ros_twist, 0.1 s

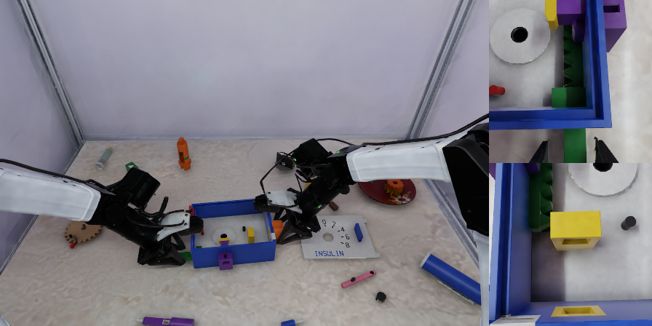R 306 -73 61, -7 56 -82, 99 11 -1, 54. L 258 159 39, 6 -58 -81, -99 -11 0, 33. Camera -169 10 665, 77 0 -64, 0 -100 0

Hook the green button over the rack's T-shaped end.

right_twist: {linear: {x: 0.000, y: 0.000, z: 0.000}, angular: {x: 0.00, y: 0.00, z: 0.00}}
right_gripper: {position: 0.050}
left_twist: {linear: {x: 0.000, y: 0.000, z: 0.000}, angular: {x: 0.00, y: 0.00, z: 0.00}}
left_gripper: {position: 0.034}
